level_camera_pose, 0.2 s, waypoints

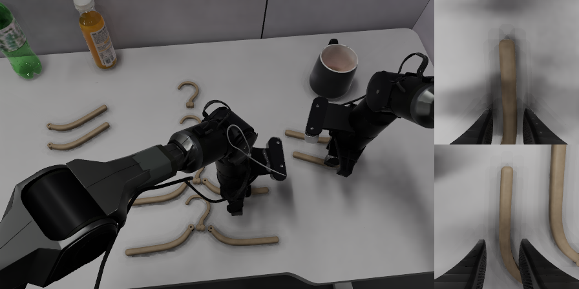R 226 663 347, -16 99 5, 29 0 96, 26. L 38 698 285, 9 100 0, 5 0 -100, 25. Camera 714, 0 87 49, 100 0 0
R556666337484599505529500596026 L509674321509600500505500400025

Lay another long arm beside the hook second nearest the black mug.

R556673337484599505530500595026 L509674321508600500505499400026
